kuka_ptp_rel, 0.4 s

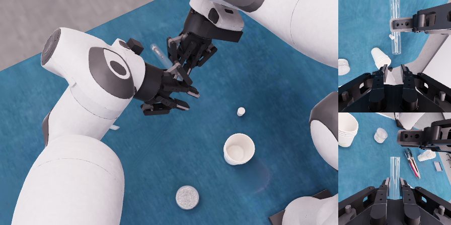R joints 18 13 -17 -122 41 101 120, 448 -92 200, -40 59 -70, 20 80 56, 19. L joints -18 -1 -5 -135 -52 115 -47, 371 -70 244, -35 -63 -69, 30 -77 56, 28. Camera 128 83 1112, 25 -12 -96, -42 -91 0

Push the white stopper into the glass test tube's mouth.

R: PTP_REL {A1 -4.50, A2 1.14, A3 -4.33, A4 5.86, A5 -12.44, A6 -11.78, A7 7.11}
R: GRIP(0.1)
L: PTP_REL {A1 -1.14, A2 0.01, A3 -1.19, A4 -0.24, A5 1.27, A6 2.72, A7 -1.96}
